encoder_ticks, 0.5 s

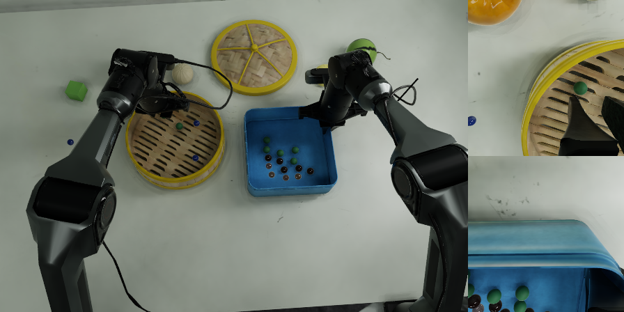R joints 13 131 -101 1 70 14, 423 -196 26, -8 0 -100, -2 -100 1, 3. L joints -15 126 -107 1 67 -1, 466 177 73, 13 -2 -99, -24 -97 -1, 27. Camera 56 34 855, 35 -1 -94, -7 -100 -1
2194,3540,894,2059,2841,2206,3,1881,3482,830,2061,2809,2033,27

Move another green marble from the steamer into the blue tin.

2194,3540,894,2059,2841,2206,0,1886,3492,829,2053,2799,2042,28
